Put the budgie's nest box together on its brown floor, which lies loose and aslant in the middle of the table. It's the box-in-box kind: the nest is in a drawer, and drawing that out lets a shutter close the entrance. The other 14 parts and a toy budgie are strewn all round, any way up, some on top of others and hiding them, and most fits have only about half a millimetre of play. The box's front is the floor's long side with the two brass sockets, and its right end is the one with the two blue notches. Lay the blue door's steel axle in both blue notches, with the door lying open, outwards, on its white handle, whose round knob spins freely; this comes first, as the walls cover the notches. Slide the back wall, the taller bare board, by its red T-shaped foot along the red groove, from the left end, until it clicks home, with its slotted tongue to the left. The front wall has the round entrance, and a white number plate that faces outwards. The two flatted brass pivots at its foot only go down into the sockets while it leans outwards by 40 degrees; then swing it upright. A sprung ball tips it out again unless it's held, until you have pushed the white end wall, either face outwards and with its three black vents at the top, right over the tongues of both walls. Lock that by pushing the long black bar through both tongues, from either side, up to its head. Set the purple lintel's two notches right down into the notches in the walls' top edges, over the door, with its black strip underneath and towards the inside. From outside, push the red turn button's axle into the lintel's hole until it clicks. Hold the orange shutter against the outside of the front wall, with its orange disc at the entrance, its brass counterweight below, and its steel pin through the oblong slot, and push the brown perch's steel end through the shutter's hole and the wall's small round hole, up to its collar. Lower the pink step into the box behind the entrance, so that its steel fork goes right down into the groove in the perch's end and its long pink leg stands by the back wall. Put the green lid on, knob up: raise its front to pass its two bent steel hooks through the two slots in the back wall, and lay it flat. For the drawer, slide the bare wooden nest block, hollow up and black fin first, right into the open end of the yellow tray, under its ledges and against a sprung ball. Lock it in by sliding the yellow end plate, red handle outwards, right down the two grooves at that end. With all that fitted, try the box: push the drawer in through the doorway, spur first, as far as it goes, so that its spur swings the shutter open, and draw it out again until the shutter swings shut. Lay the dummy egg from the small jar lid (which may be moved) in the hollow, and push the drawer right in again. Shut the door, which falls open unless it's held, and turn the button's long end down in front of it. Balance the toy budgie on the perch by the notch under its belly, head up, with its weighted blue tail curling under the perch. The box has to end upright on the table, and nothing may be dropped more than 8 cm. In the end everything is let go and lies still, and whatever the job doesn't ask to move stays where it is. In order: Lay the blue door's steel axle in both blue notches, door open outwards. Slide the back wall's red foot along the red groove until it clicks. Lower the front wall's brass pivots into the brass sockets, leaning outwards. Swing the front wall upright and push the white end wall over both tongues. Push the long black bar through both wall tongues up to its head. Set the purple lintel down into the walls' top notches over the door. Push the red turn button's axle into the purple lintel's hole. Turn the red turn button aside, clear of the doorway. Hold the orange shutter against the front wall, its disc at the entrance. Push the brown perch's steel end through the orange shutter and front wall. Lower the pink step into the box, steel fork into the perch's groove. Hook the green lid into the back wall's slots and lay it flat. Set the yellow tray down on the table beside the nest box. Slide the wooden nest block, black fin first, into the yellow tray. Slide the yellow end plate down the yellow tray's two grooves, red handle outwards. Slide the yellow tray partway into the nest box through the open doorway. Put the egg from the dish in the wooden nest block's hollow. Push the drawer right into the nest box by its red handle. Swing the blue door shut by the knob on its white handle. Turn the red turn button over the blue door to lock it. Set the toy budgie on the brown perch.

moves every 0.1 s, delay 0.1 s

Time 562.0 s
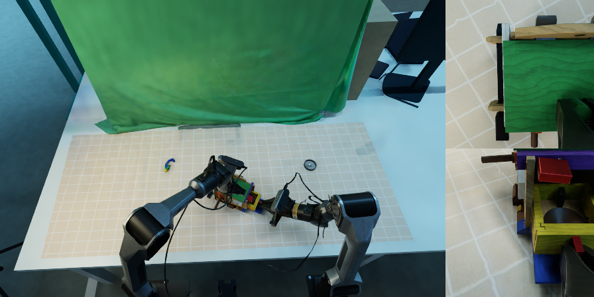C556 R534751352420546539543500590006 L502733359511596525592500460014

R515501490
R514501490
R514501490
R511501491
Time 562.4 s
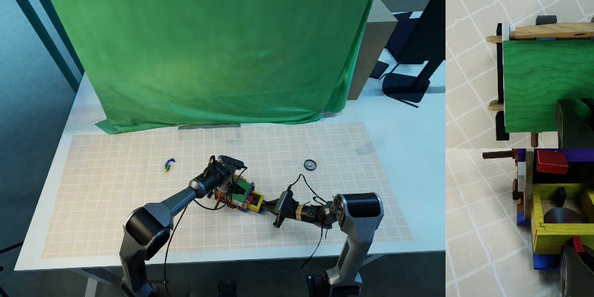C556 R537751351420546539543499590006 L502733359511596525592500460014

R508501493
R506501494
R506501494
R506501494
R506501494
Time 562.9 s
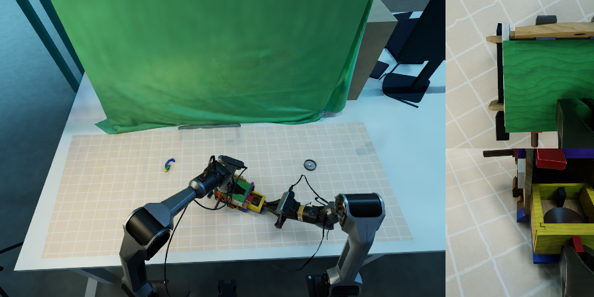C556 R538751350420546539543499590006 L503733359511596525592500460014

R504501496
R502501496
R501501497
hold
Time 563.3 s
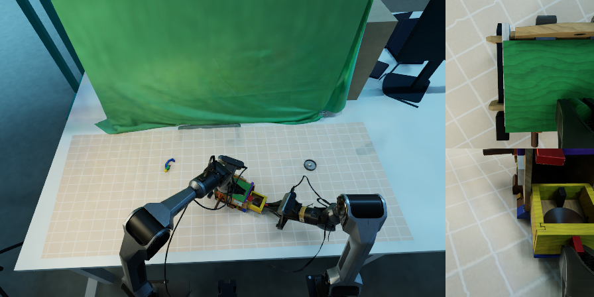C556 R539751349421547539544500590006 L503733359511596525592500460014

hold
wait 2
R500500500499500500519
R500500500499500500519
R499500500500500500513
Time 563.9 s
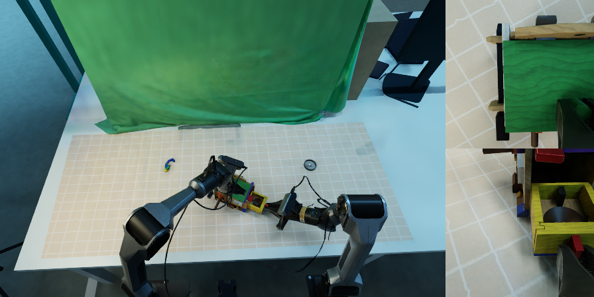C556 R540751349421548539545500589016 L503733359511596525592500460014

R498497501
R498497501
R498497500
R498497501
R498497501
R498497501
R498498501
hold
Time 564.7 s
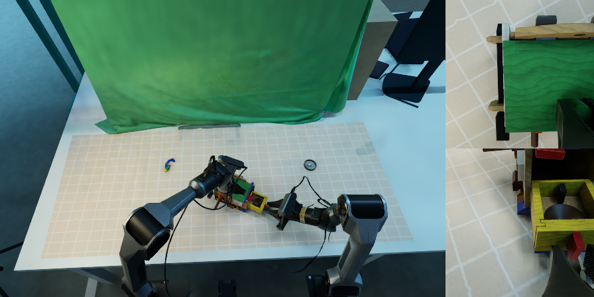C556 R540751349421548539545500589023 L503733359511596525592500460014

hold
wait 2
R507496497
R514491493
R521488490
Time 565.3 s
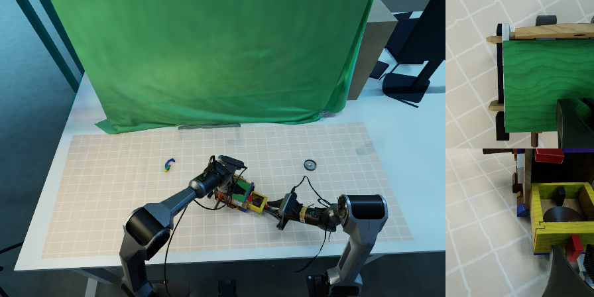C556 R540750349421547540545499589023 L503733359511596525592500460014

R525487488
R529492501500503496500
R531497514500507493500
R528502519500508492500
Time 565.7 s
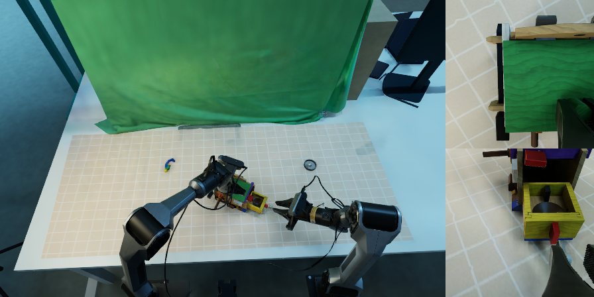C556 R548746348422547541546498589023 L503733359511596525592500460014

R531505526500510491500
R533506529500512490500
R536506532500513489500
R527505524499510492500
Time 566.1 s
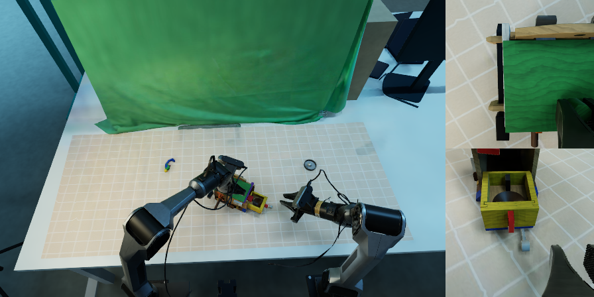C556 R556746356431553549554492584023 L503733359511596525592500460014

R529504525499512492500
R532503528499514492500
R537503532500516490500
R540502534500517490500
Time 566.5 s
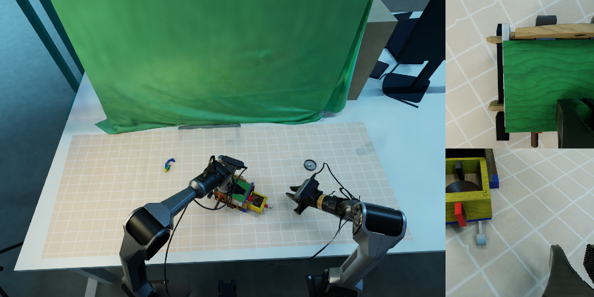C556 R563747365441558557562487578023 L503733359511596525592500460014

R541501534500517490500
R539501531499517492500
R540500529498518492500
R541501528498519493500
